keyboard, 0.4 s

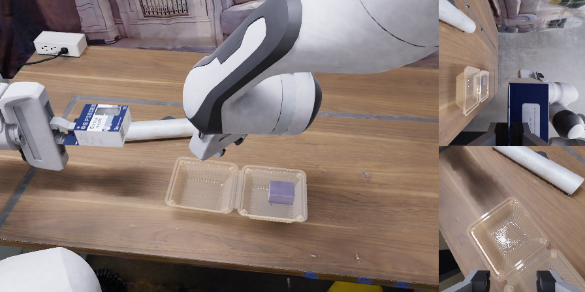R 22 540 560, -23 97 11, 69 8 72, 39. L -277 542 596, 100 1 -7, 1 -100 0, 2. Camera 717, 0 70 72, 100 -1 0

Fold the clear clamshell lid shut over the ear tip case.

R> a20 f12 w3 k2 e9 l5 x1 L> a51 f1 w6 x2
